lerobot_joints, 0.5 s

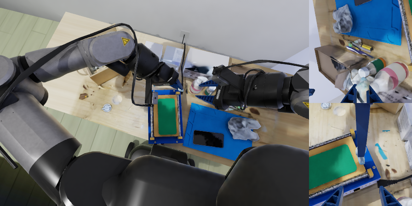R joints -99 -75 86 -123 67 -36 67, 323 5 275, 5 66 -75, 100 -9 0, 40. L joints -59 79 -57 -111 -49 -50 69, 330 80 238, -6 -77 -64, 5 64 -77, 9. Camera 127 127 769, 21 5 -98, 27 -96 1
{"right_j1.pos": -99.2, "right_j2.pos": -74.6, "right_j3.pos": 86.4, "right_j4.pos": -123.1, "right_j5.pos": 66.6, "right_j6.pos": -35.9, "right_j7.pos": 67.5, "right_grip.pos": 39, "left_j1.pos": -58.7, "left_j2.pos": 79.2, "left_j3.pos": -57.4, "left_j4.pos": -111.5, "left_j5.pos": -48.6, "left_j6.pos": -50.4, "left_j7.pos": 69.0, "left_grip.pos": 9}

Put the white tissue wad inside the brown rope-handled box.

{"right_j1.pos": -101.0, "right_j2.pos": -76.2, "right_j3.pos": 85.2, "right_j4.pos": -123.1, "right_j5.pos": 64.4, "right_j6.pos": -39.3, "right_j7.pos": 67.1, "right_grip.pos": 40, "left_j1.pos": -58.8, "left_j2.pos": 79.1, "left_j3.pos": -57.2, "left_j4.pos": -110.9, "left_j5.pos": -49.7, "left_j6.pos": -51.1, "left_j7.pos": 69.3, "left_grip.pos": 0}
